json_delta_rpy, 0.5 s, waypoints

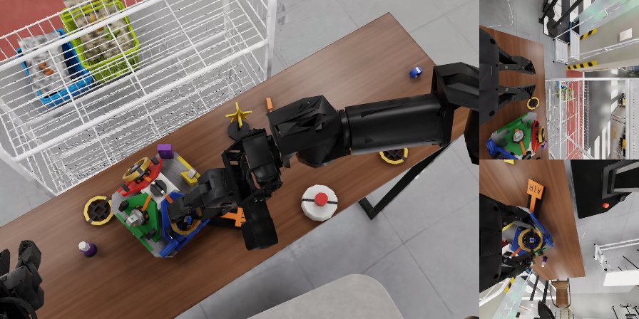R 404 20 156, 11 57 -81, 21 79 58, 64. L 486 302 238, 71 -4 -70, -4 -100 1, 26. Camera 152 51 1089, 31 -18 -93, -51 -86 0

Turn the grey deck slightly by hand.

{"right": {"position": {"x": -1.4, "y": -15.6, "z": 18.8}, "rotation": {"roll": 0.1, "pitch": 0.4, "yaw": -0.2}, "grip": 0.78}, "left": {"position": {"x": 1.1, "y": -34.3, "z": -15.3}, "rotation": {"roll": -3.3, "pitch": 4.5, "yaw": -12.2}, "grip": 0.00}}
